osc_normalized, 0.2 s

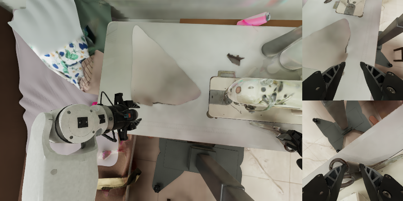R 310 -97 38, 2 2 -100, 61 79 3, 36. L 370 473 111, 10 -42 -90, -98 -21 -1, 40. Camera 380 379 599, 9 9 -99, 7 -99 -9

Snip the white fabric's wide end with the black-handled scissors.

[-0.001, -0.005, -0.073, 0.001, 0.008, -0.004, 1.00, 0.000, 0.000, 0.000, 0.000, 0.000, 0.000, 0.01]
